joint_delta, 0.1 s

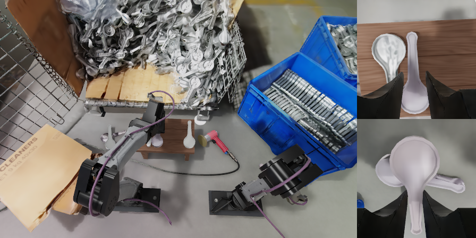R joints -59 91 29 -19 10 91, 123 -415 59, -8 -22 -97, -49 86 -15, 20. L joints -19 73 46 -25 -10 -15, 302 139 211, 63 -3 -77, -1 -100 3, 31. Camera -126 28 1006, 51 2 -86, 3 -100 0

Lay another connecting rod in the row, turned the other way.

R525356559327499445480 L612458512471557578499
